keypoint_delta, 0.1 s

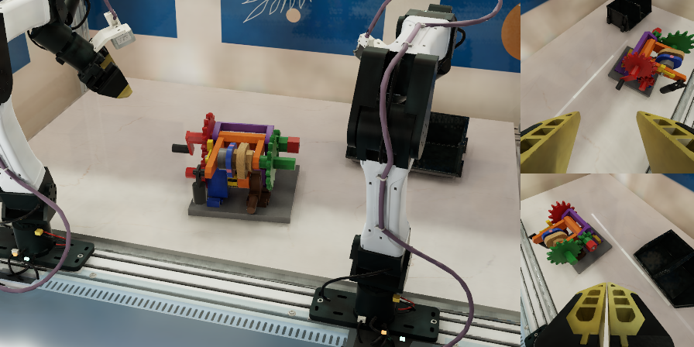R 187 526 1090, -46 70 55, 77 1 64, 0. L -269 536 1211, 65 71 26, 39 -2 -92, 70. Camera 756, 0 52 85, 100 0 0

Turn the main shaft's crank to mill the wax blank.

R507497482518510504521509501 L495488490495507508481504512
